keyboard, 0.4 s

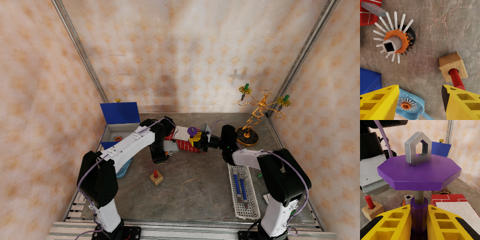R 51 627 469, -96 8 28, 28 0 96, 16. L -117 681 408, -9 99 14, 27 16 -95, 51. Camera 823, -1 72 69, 100 1 0

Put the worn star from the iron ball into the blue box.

R> x16 L> d5 f9 w17 i1 q14 l6 z7
